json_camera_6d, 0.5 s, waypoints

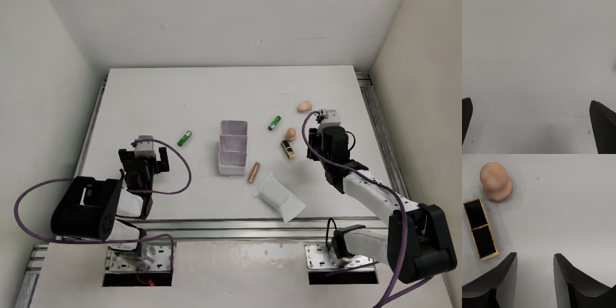R 278 -33 965, -1 -49 87, 100 -4 -1, 29. L -284 0 998, -12 -72 68, 99 -5 13, 90. Camera 939, -1 -50 -86
{"right": {"position": [0.278, -0.033, 0.965], "rotation": [-0.039, -0.871, -0.490, 0.999, -0.039, -0.009], "gripper": 0.029}, "left": {"position": [-0.284, 0.000, 0.998], "rotation": [0.060, -0.690, -0.721, 0.991, -0.046, 0.127], "gripper": 0.090}}

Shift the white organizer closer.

{"right": {"position": [0.104, -0.062, 0.938], "rotation": [0.049, -0.980, -0.192, 0.999, 0.052, -0.013], "gripper": 0.028}, "left": {"position": [-0.284, 0.000, 0.998], "rotation": [0.060, -0.690, -0.721, 0.991, -0.046, 0.127], "gripper": 0.090}}
